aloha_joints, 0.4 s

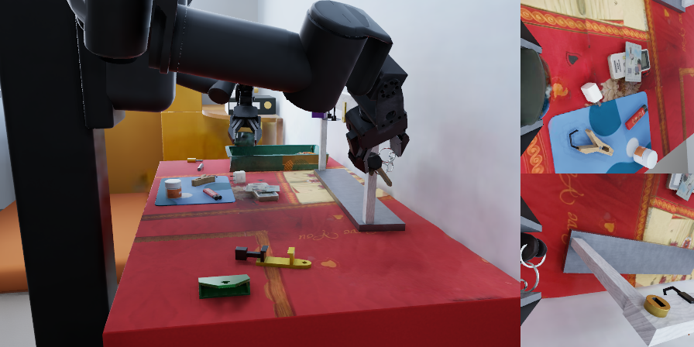R joints 17 -63 -8 -98 -4 -17 57, 393 -363 178, 37 59 -72, 90 -3 43, 58. L joints 30 56 7 -105 8 -12 -77, 230 281 104, -12 -72 -68, -99 14 3, 63. Camera 73 -1070 334, 15 96 -24, 99 -15 0
[0.517, 0.972, 0.123, -1.841, 0.131, -0.207, -1.339, 0.59, 0.305, -1.092, -0.148, -1.705, -0.071, -0.293, 0.989, 0.54]

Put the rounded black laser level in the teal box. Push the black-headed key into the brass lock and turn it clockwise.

[0.255, 0.975, -0.023, -1.533, 0.152, -0.414, -1.492, 0.20, 0.388, -1.037, -0.231, -1.692, -0.062, -0.476, 0.934, 0.16]
